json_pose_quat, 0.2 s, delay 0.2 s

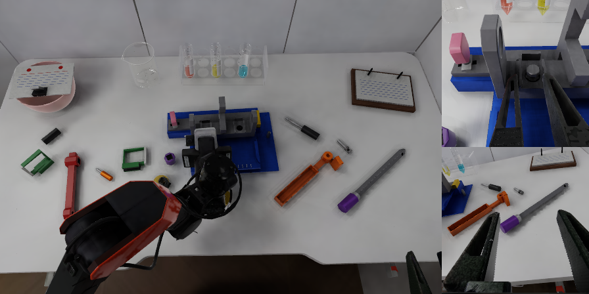R 132 -329 153, 100 -1 -10, -2 -99 -13, 50. L 423 48 66, 98 8 -20, 8 -100 -1, 20. Camera 68 17 696, 46 -1 -89, -1 -100 0
{"right": {"position": [0.132, -0.329, 0.153], "rotation": [0.042, -0.738, 0.054, -0.671], "gripper": 0.050}, "left": {"position": [0.423, 0.048, 0.066], "rotation": [0.027, -0.774, -0.027, -0.632], "gripper": 0.020}}

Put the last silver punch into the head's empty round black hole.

{"right": {"position": [0.145, -0.324, 0.174], "rotation": [0.113, -0.773, 0.145, -0.607], "gripper": 0.028}, "left": {"position": [0.384, 0.069, 0.085], "rotation": [0.006, -0.784, 0.004, -0.620]}}
